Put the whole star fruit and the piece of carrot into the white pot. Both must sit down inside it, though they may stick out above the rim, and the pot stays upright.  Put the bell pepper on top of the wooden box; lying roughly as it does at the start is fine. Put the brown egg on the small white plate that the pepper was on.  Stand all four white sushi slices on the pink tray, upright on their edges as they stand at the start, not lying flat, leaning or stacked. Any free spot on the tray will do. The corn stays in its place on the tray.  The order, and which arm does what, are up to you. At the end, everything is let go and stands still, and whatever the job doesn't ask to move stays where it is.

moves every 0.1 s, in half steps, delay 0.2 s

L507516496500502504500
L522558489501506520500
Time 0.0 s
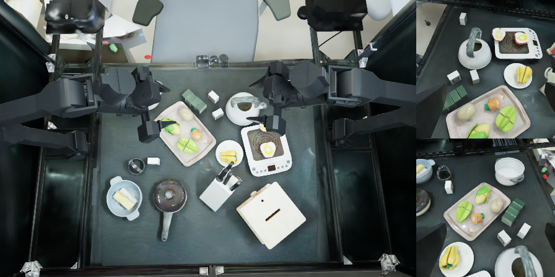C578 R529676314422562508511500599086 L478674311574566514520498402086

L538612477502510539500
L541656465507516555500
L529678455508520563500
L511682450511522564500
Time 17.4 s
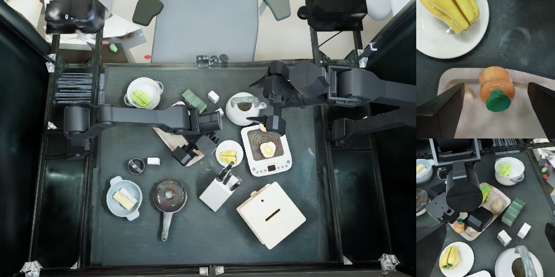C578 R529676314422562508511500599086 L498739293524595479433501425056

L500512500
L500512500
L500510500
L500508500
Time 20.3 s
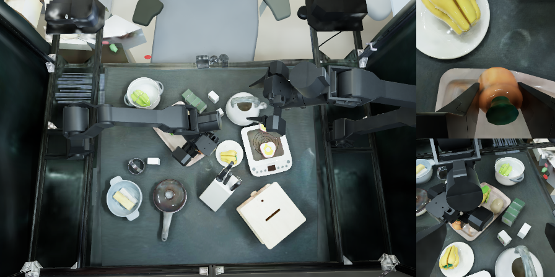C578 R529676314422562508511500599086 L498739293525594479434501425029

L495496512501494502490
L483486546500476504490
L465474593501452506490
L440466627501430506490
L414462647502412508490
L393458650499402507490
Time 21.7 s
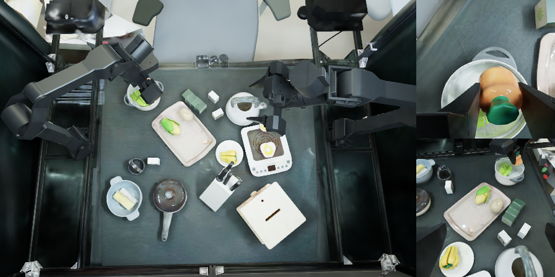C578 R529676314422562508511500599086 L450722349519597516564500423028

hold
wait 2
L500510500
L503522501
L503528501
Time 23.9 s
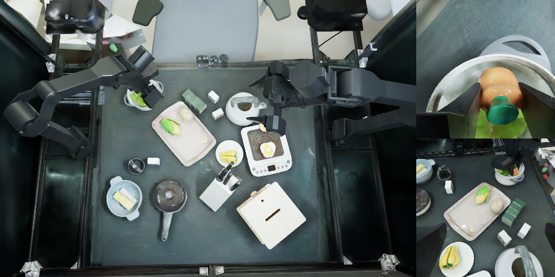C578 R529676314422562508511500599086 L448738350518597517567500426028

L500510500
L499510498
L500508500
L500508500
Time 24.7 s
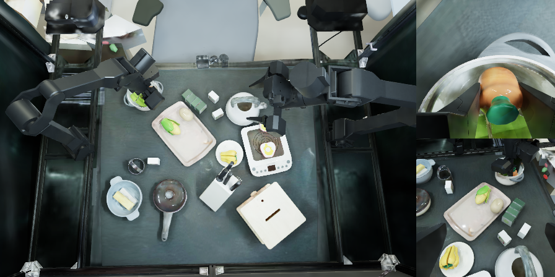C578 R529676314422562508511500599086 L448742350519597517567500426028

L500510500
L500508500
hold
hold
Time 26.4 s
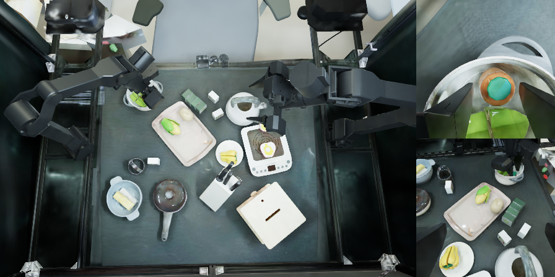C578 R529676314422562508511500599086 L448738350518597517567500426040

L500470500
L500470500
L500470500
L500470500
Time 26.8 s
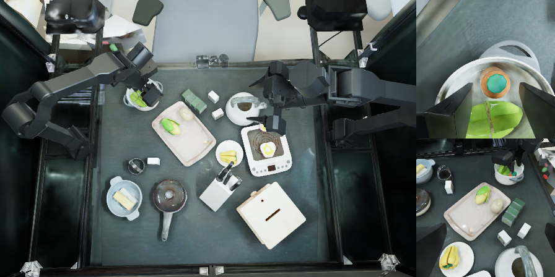C578 R529676314422562508511500599086 L448733350518597517567500426040

L500470500
L500482500
L500492500
hold
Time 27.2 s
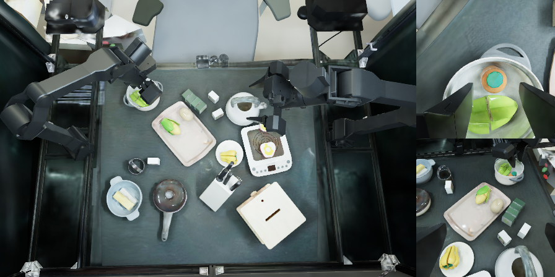C578 R529676314422562508511500599086 L448727350518597517567500426040

hold
R501512511498506496500
R506542539490522489500
R516580579482546482500
R538616613474566475500
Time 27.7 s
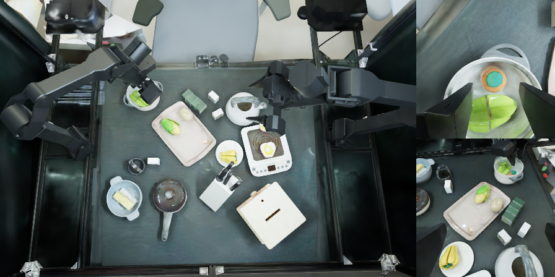C578 R529678315423563510514502599086 L448727350518597517567500426040

R563640629470582470500
R594654632467594469500
R620654622468600471500
R638644599472598474500
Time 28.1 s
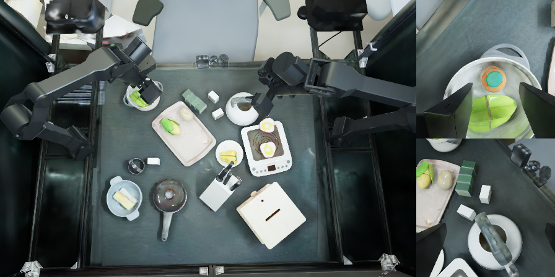C578 R539702337446579529560511580086 L448727350518597517567500426040

R642628571475592477500
R631604545481580480500
R605576524488562484500
R565544510493538490500
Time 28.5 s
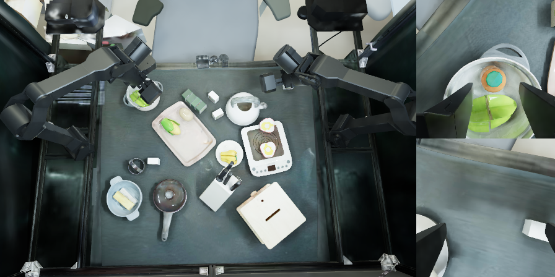C578 R566729355485592536597506523086 L448727350518597517567500426040

R524516504498514496500
R504502503
hold
hold
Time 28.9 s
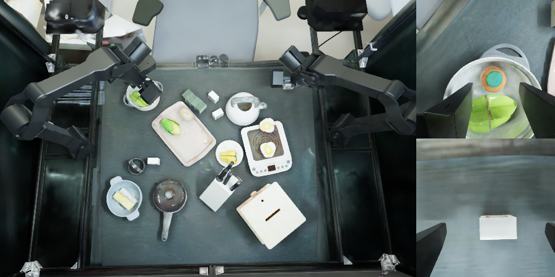C578 R578737357499594534600501500086 L448727350518597517567500426040

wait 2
R501518502
R503552501499496498500
R506560499
R504534500
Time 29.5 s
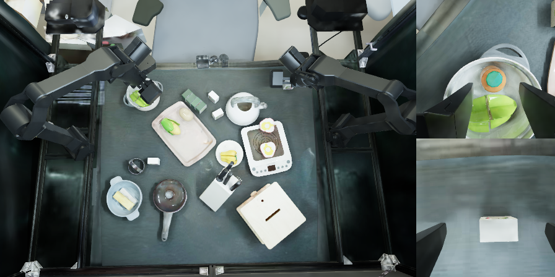C578 R578740357499594534600501500086 L448727350518597517567500426040

R502508499
hold
hold
hold
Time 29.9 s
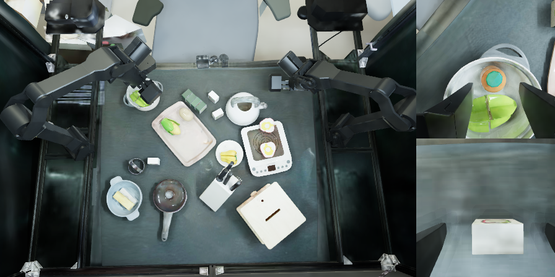C578 R579746357499594534600500502086 L448727350518597517567500426040

R500500500498498501460
R500500500500500500460
R500500500500500500460
R500500500500500500474
R500488500500500500489
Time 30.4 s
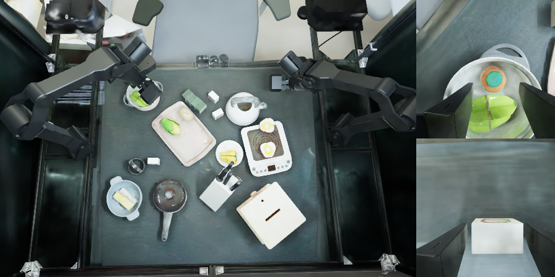C578 R579746357499594533600500502042 L448727350518597517567500426040

R498474501500500500490
R498480501500500500491
R500482500500500500491
R500476500500500500492
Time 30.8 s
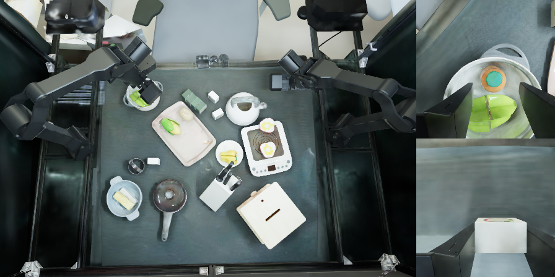C578 R579743357499594533600500502032 L448727350518597517567500426040

R499480503
R498480501
R500476500
R498480501
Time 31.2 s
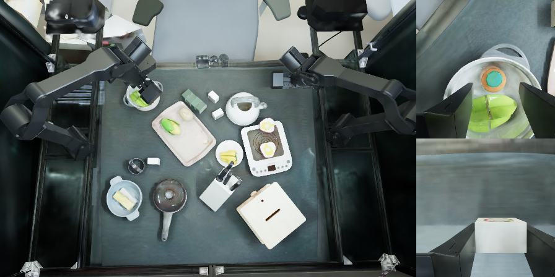C578 R579740357499594533600500502032 L448727350518597517567500426040

R498480501
R498476501
R500480500
R500492500
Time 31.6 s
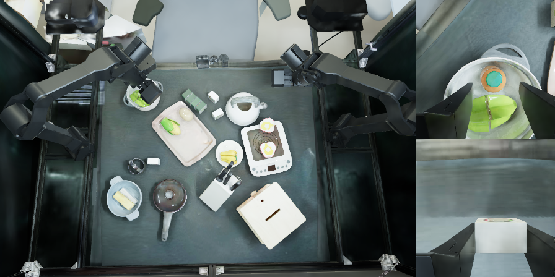C578 R578735357499594533600500502032 L448727350518597517567500426040

hold
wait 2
R492496502501498502490
R477492503500492500490
R452484506500486500490
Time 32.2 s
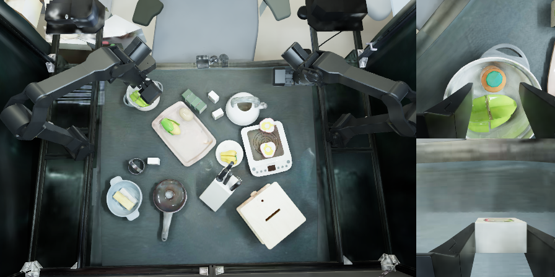C578 R578734357499594533600500502032 L448727350518597517567500426040

R427478505500480500490
R404474500500474500490
R384472495500468500490
R368474485500464500490
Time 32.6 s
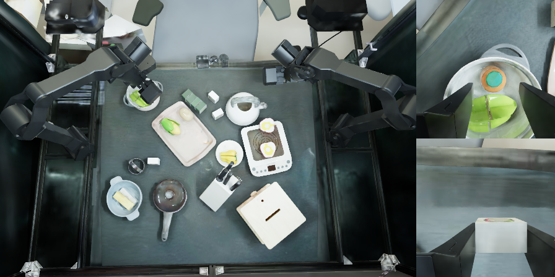C578 R567730358495594533599501513032 L448727350518597517567500426040

R354478469500462500490
R346482453500460500490
R346490435500458500490
R349498418500458500490
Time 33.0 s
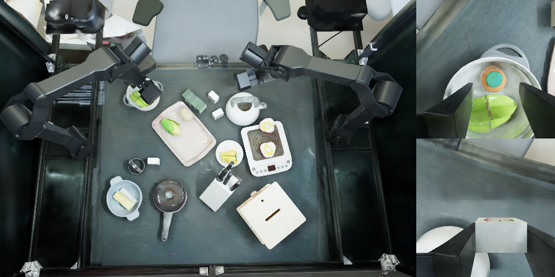C578 R540726354487594531593500537032 L448727350518597517567500426040

R358506405500458500490
R370510394500460500490
R388516390500464500490
R406520390500466500490
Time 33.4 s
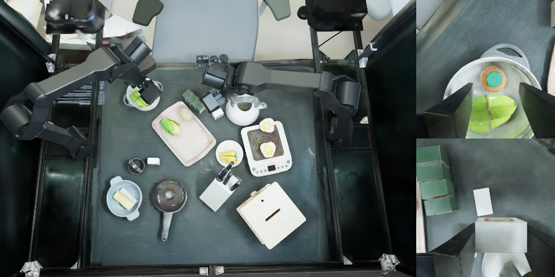C578 R510726338479594526578500563032 L448727350518597517567500426040

R424520399500470500490
R442520415500476500490
R461514434500484500490
R479508461500490500490
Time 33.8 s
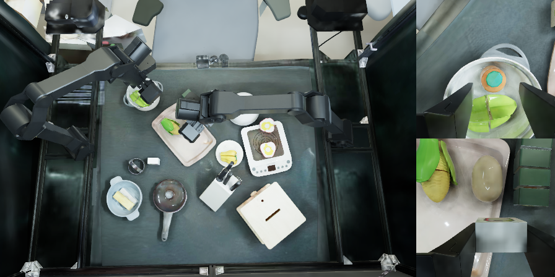C578 R492730317474594520562500579032 L448727350518597517567500426040

R492504484
hold
hold
hold
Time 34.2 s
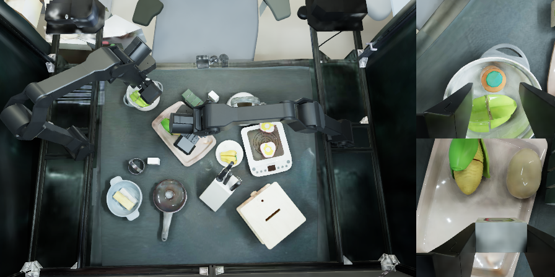C578 R488732310473594518557500582032 L448727350518597517567500426040

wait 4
R496526502
R495578503
R497592504
R501554502
R497510499
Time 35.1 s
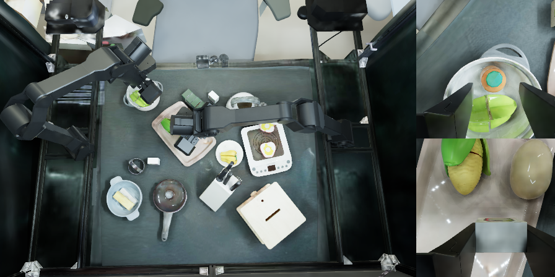C578 R488741310473594518557500582032 L448727350518597517567500426040

hold
hold
hold
hold
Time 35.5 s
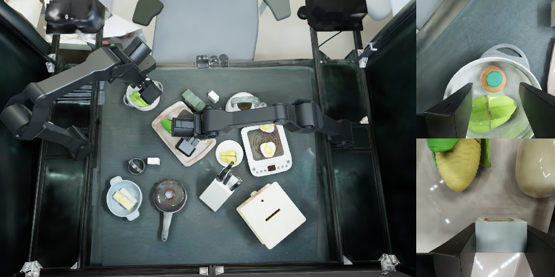C578 R488745310473594518557500582032 L448727350518597517567500426040

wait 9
R503500501500500500517
R503502501500500500517
R502502499500500500513
hold
R498486501
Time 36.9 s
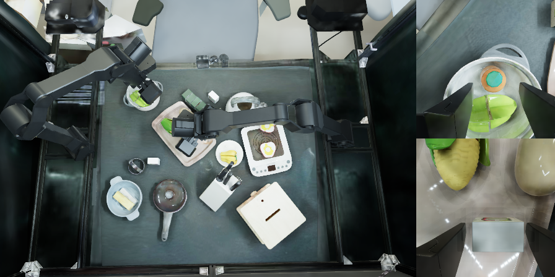C578 R488745310473594518557500582049 L448727350518597517567500426040

R500476500
R500476500
R501480502
R498474501
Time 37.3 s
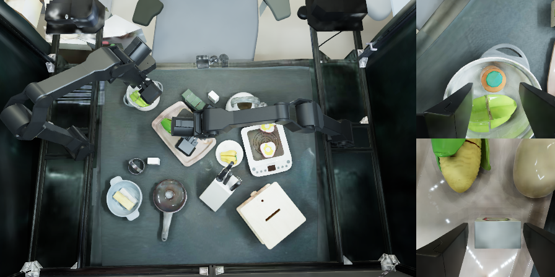C578 R488743310473594518557500582048 L448727350518597517567500426040

R500480500
R500480500
R500476500
R500480500
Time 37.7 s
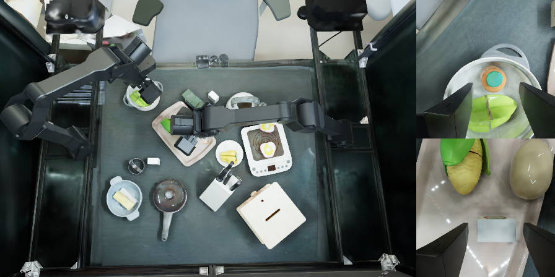C578 R488738310473594518557501582048 L448727350518597517567500426040

R503492501
hold
hold
hold
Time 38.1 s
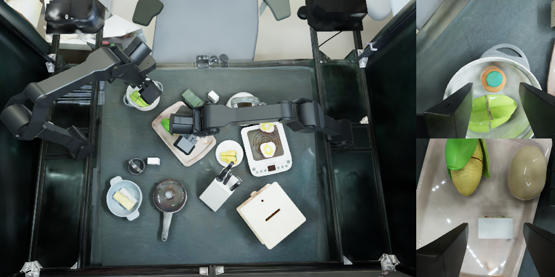C578 R488735310473594518557501582048 L448727350518597517567500426040

hold
R509502522499502498500
R532500578496510491500
R560496635490518485500
R583494660487522482500
R589494641486520485500
R566496590490514489500
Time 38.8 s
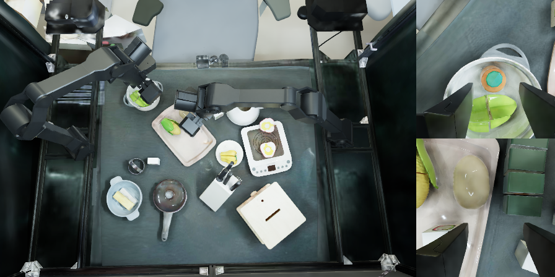C578 R496735329481597516564500577048 L448727350518597517567500426040

R530498534496506495500
R505500502
hold
hold
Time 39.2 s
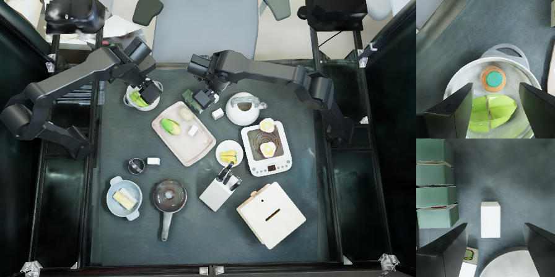C578 R507734344488599512570500571048 L448727350518597517567500426040

hold
hold
R497528499
R496576502
R498588501
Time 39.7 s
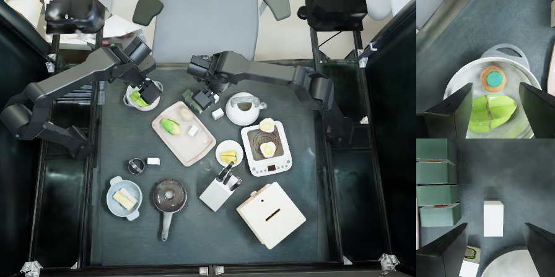C578 R507734344488599512570500572048 L448727350518597517567500426040

R502554499
R499512498
R498498501
hold
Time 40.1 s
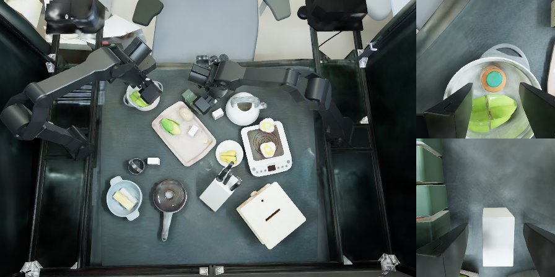C578 R507747344488599512570500572048 L448727350518597517567500426040

hold
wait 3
R500498500500500500462
R500498500500500500462
R500500500500500500476
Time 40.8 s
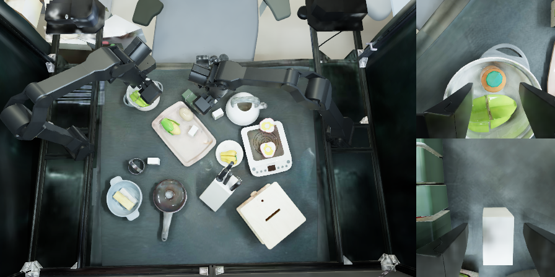C578 R507746344488599512570500572041 L448727350518597517567500426040

R500500500500500500493
R500488500500500500493
R500478500500500500493
R500470500
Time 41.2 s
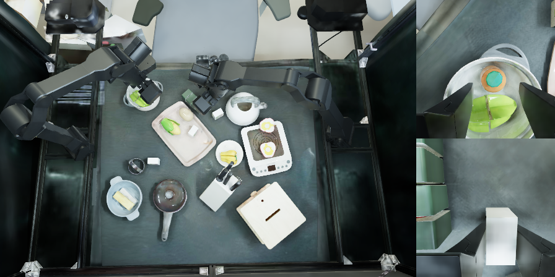C578 R507746344488599512570500572017 L448727350518597517567500426040

R500470500
R500478500
R500480500
R500474500
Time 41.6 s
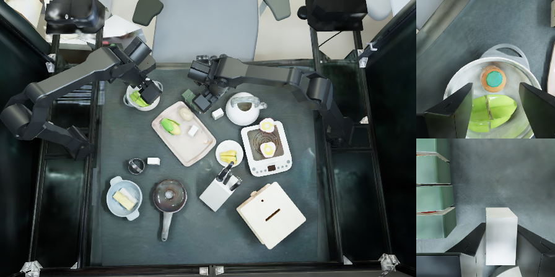C578 R507741344488599512570500572017 L448727350518597517567500426040

R498468501
R500468500
R500482500
R500482500
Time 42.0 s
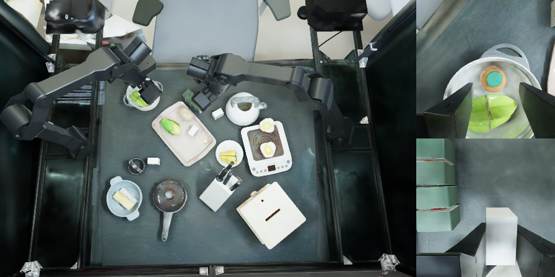C578 R507736344488599512570500572017 L448727350518597517567500426040

R500476500
R500482500
R500492500
hold
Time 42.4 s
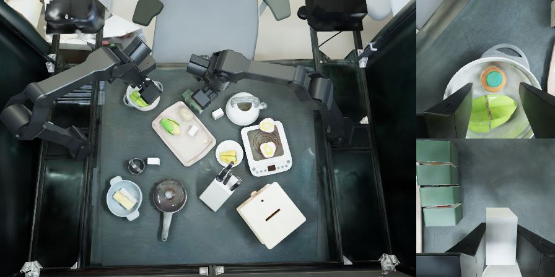C578 R507732344488599512570500572017 L448727350518597517567500426040

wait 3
R492498484
R476500438499504498490
R461498383497508499490
R455496346498510501490
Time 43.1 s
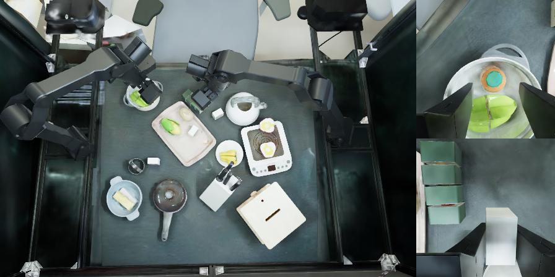C578 R505731341488599512570500571017 L448727350518597517567500426040

R466498336500510500490
R480498354500510500490
R493500403500506500490
R497500462
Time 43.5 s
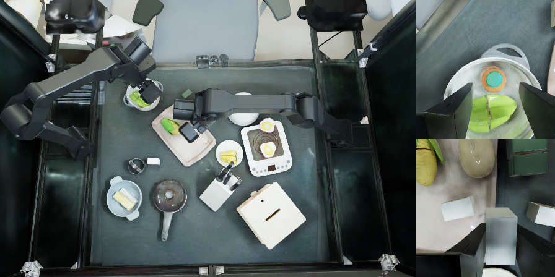C578 R498731311489599512574500567017 L448727350518597517567500426040

hold
hold
hold
hold
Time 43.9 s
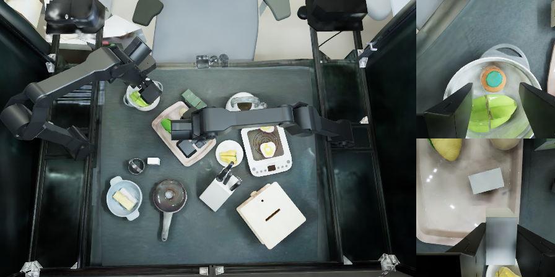C578 R497731303489599513576500565017 L448727350518597517567500426040

hold
R497516499
R496558500
R499592498
R502582499
R502538499
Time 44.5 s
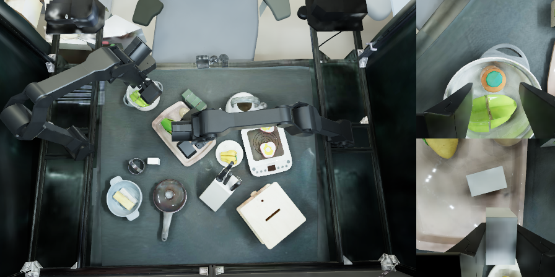C578 R497738303489599513576500565017 L448727350518597517567500426040

R500506500
hold
hold
hold
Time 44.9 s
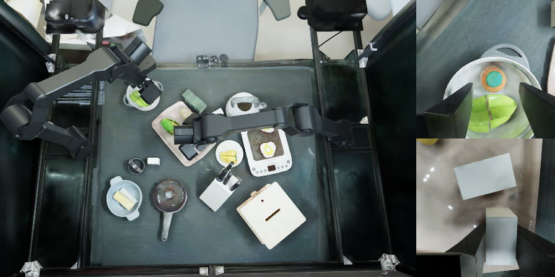C578 R497746303489599513576500565017 L448727350518597517567500426040

hold
R500500500500500500540
R500502500500500500540
R500502500500500500540
R500500500500500500537
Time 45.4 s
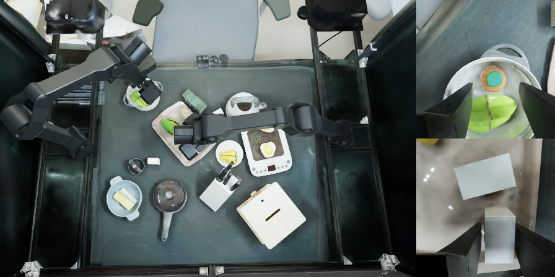C578 R497745303489599513576500565035 L448727350518597517567500426040

R500488500500500500519
R498476501500500500509
R500478500
R502480499
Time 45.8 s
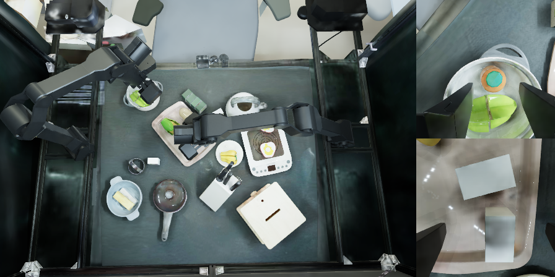C578 R497744303489599513576500565085 L448727350518597517567500426040

R500476500
R500480500
R500492500
hold
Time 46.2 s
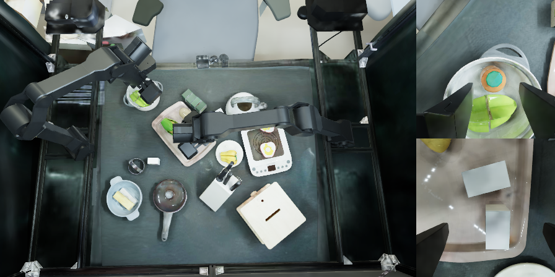C578 R497740303489599513576500565082 L448727350518597517567500426040

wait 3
R510498493495504498500
R537494475480518492500
R568488453464534486500
R591478435455544480500
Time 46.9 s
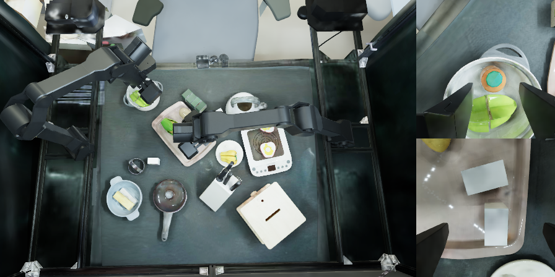C578 R499739302491599511577500563082 L448727350518597517567500426040

R597474435455548476500
R588472443461542475500
R558480463473528482500
R523490484488512493500
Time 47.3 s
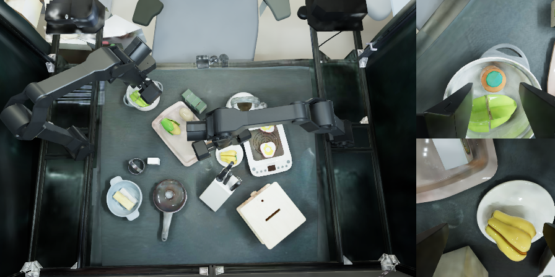C578 R516734290504599483593503536083 L448727350518597517567500426040

R505498497
hold
hold
hold
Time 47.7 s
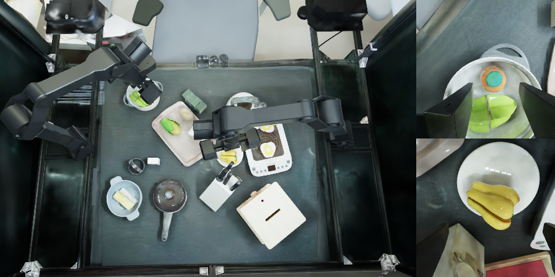C578 R521732287507596475596500528083 L448727350518597517567500426040

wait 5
R497526499
R496576497
R499592498
R500556500
R497512499
